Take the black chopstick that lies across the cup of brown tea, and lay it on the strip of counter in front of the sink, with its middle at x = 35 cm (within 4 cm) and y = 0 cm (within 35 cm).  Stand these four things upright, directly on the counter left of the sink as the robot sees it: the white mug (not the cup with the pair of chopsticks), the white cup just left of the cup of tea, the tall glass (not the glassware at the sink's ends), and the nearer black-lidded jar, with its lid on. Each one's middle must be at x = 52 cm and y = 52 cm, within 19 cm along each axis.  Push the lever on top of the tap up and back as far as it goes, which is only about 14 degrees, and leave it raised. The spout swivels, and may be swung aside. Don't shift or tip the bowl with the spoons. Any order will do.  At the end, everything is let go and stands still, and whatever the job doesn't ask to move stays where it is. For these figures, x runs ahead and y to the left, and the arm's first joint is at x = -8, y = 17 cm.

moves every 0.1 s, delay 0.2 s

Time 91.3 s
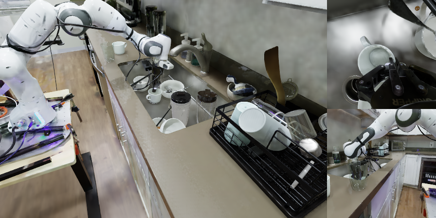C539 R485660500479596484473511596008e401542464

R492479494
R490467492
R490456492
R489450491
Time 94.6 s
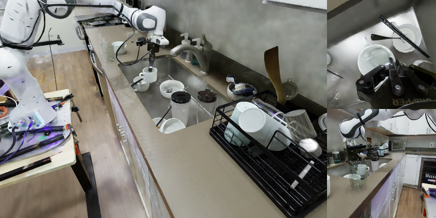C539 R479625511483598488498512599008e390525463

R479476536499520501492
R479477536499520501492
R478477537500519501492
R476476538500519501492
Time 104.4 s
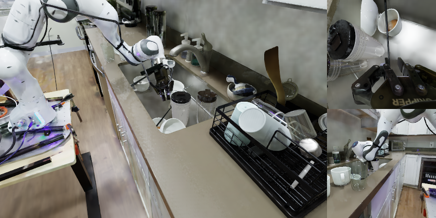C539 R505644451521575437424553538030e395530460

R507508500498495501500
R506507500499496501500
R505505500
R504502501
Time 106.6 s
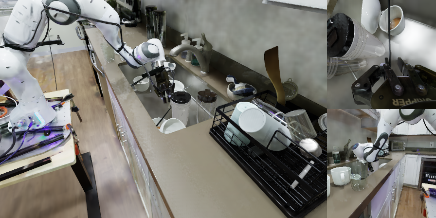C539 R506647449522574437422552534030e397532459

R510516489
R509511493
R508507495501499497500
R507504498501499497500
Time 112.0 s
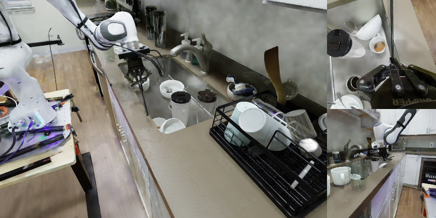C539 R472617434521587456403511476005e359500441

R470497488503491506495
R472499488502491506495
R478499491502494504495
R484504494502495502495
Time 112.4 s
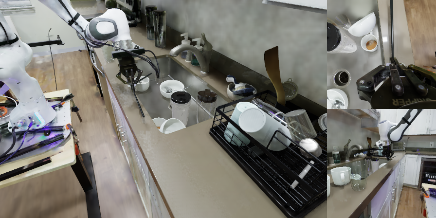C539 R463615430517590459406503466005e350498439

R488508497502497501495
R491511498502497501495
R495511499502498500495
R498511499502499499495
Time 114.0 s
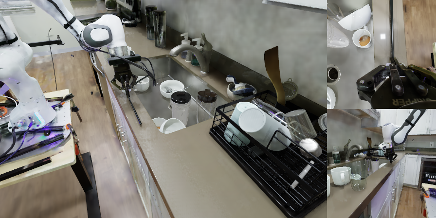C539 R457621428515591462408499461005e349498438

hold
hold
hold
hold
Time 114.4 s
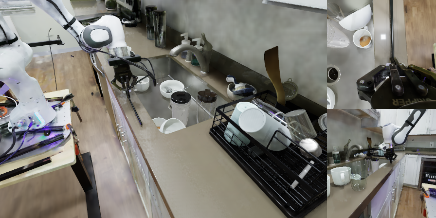C539 R457622427516591462408500461005e349498438

hold
hold
hold
R499499499500500500518
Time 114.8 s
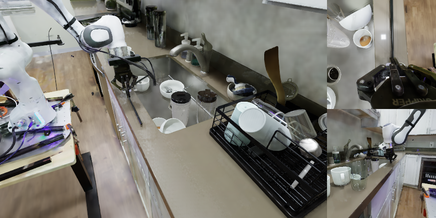C539 R457622428516591462408500461005e349498438

R499499500500500500518
R499499500500500500517
R499499500500500500509
R498487505
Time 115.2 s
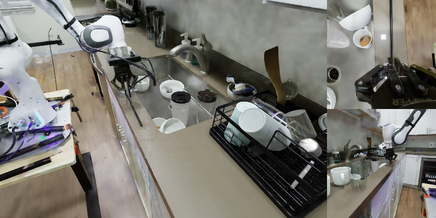C539 R457622428516591462408500461018e349498438

R496475510
R507472514498501499540
R519472517496503499540
R533482518494504499540
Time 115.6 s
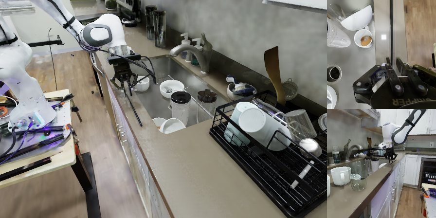C539 R457619429517591462408501460024e348498438

R543492517493505499540
R549501516492505499540
R553512513490505498536
R554519512489505498526
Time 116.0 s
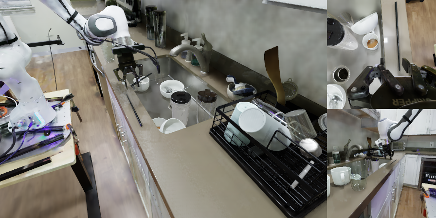C539 R465612433519588457407502463056e351498439

R553523512489505497517
R550528512490504496508
R548532511490504495500
R545534509490504495500
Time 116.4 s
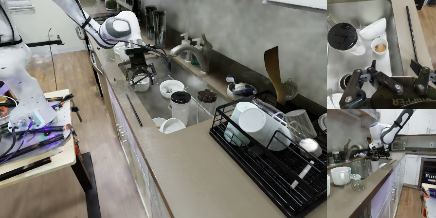C539 R478617436521583448406502466087e364503444

R542537508489505495500
R541539507489505494500
R539540506489504494500
R540541505489504494500
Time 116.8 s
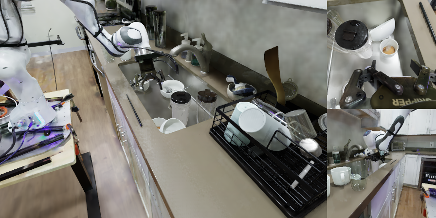C539 R488626439524576440405505468087e378511449

R540540505489505494500
R541539505489505495500
R542536505489505496500
R541532505490505498500
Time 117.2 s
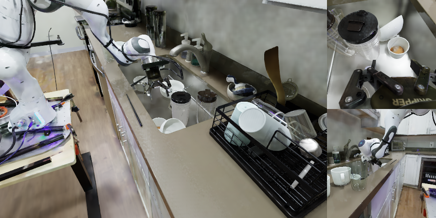C539 R496636440526569433405507470087e388520454

R536527504492505499500
R533521504493505500500
R528516503494505501500
R524513503495505503500
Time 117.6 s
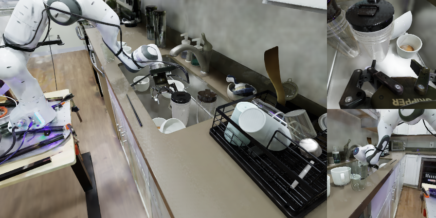C539 R506645441526562426404507472087e397533460

R517511503497504503500
R513511503498504505500
R510512502499504505500
R509511502499504506500
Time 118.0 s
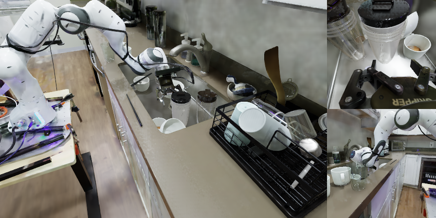C539 R513647442525556421404508474087e402543463

R509512503499504506500
R508513503499504506500
R507513503499504506500
R504513502500504505500
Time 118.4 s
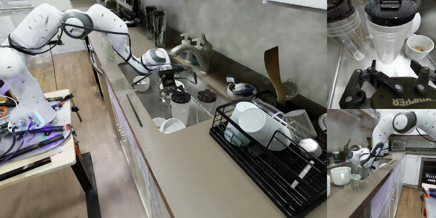C539 R516648442523555420403506476087e404548464

R502511502501504505500
R500510501501503505500
R498509501502503505500
R497509500502503504500
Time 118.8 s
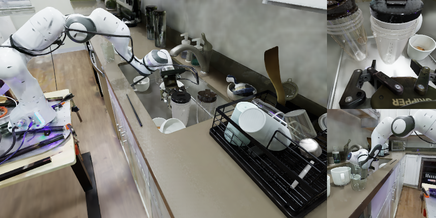C539 R518649443522553418403504477087e406552465

R496509500502503504500
R498508500501502504500
R499506499501501503500
R501503499
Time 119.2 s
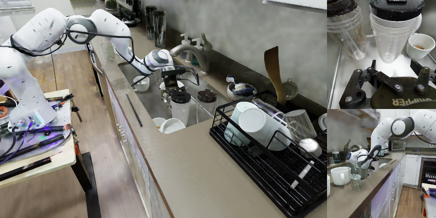C539 R518650443520555419402503478087e406554465

R501501499
hold
hold
hold
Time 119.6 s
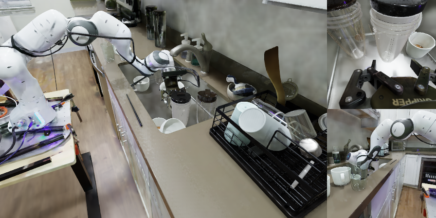C539 R518651443518555419402501479087e407555465

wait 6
R504506493
R509511486
R511516479
R513521475
R514523474
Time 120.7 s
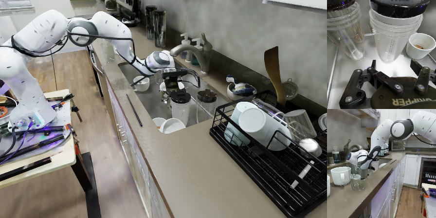C539 R518652441517555418402500480087e407556464

R515522474
R516519476
R516516479499497498500
R515513483499497498500
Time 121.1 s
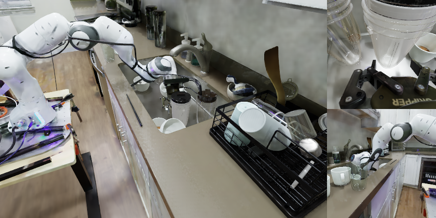C539 R519657434515557419402500481087e409559461

R514510486498497498500
R513507490498497498500
R513505492498497498500
R511504495498497498500
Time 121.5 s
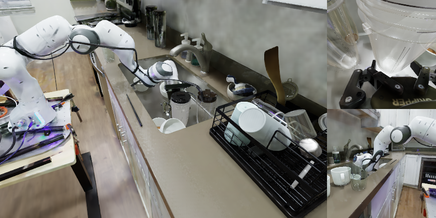C539 R520662427515557419402500482087e410562458

R509502496498496498500
R508501497498496498500
R506501497498496498500
R506500496498497498500
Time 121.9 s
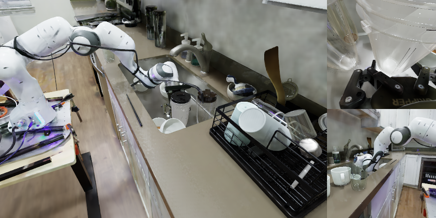C539 R521663426515557419402500482087e411564458

R506500496498497498500
R506500496498497498500
R506501496498497498500
R506501496498497498500
R504501497498497499500
R502501498499498499460
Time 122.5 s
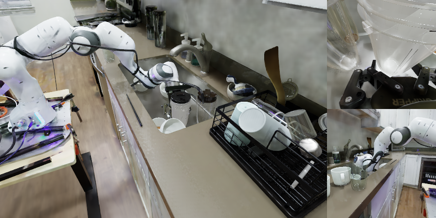C539 R522663426516557419402500481087e411564458

R501500500499499499460
R500499500499500499460
R500499500500500499460
R500499500500500499460
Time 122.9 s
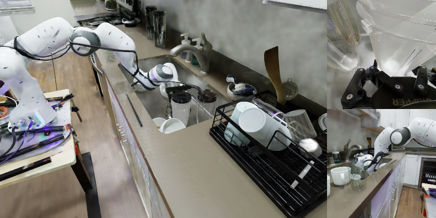C539 R522664425518556419402500479080e411564458

R500499500500500499460
R498497502
R498495504
R495489510
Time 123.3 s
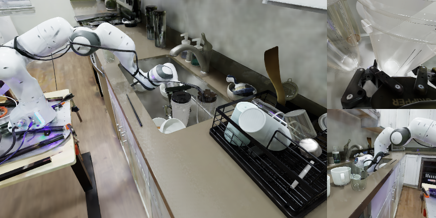C539 R523664425518555419402501479080e411564458

R493483516
R490474523
R487466528
R484461529
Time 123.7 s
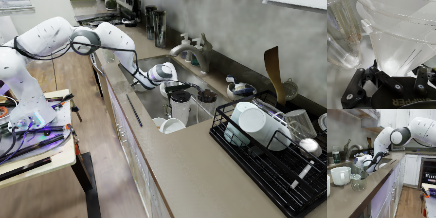C539 R523663428519555419402502478080e410563459

R481459528500503502490
R482469519500503502490
R484479510501504503490
R486488502502504503490
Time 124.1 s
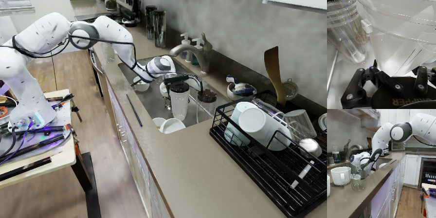C539 R522655437522554419403503476080e408558463

R487493498502504503490
R488494498502504503490
R490493499502504502490
R492493500502503502490
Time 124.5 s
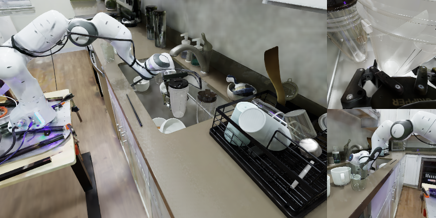C539 R520653438521554418403502476080e407556464

R494494501
R496497501
hold
hold
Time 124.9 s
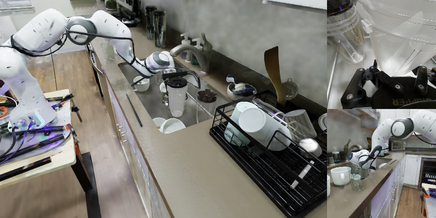C539 R518651438518555419402502479080e407554463

R501502499
R502502500
R502501500
R502501500
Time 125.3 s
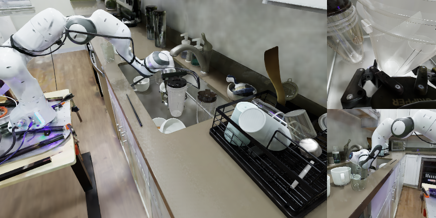C539 R517651438518556419402501480080e406553463

R502501500
R502501500
R502501500
R502501500
R491496502500498500490
R479491503501496500490
R466485505502493501490
R456478506502492500490
R451473506502491499490
